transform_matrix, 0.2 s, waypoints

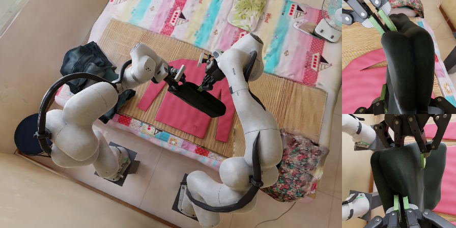R 492 -75 438, -42 39 -82, 91 20 -38, 9. L 489 5 376, -1 -75 -66, -100 3 -2, 43. Camera 70 -92 1338, 25 11 -96, 38 -92 -1
right matrix: -0.016 0.905 -0.425 0.492 0.900 0.198 0.389 -0.075 0.436 -0.376 -0.817 0.438; gripper: 0.009
left matrix: -0.037 -0.999 -0.007 0.489 -0.657 0.029 -0.754 0.005 0.753 -0.023 -0.657 0.376; gripper: 0.043

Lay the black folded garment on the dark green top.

right matrix: -0.026 0.904 -0.427 0.491 0.837 0.253 0.485 -0.080 0.547 -0.344 -0.763 0.435; gripper: 0.000
left matrix: -0.041 -0.999 -0.002 0.489 -0.745 0.032 -0.666 0.003 0.666 -0.025 -0.746 0.382; gripper: 0.003
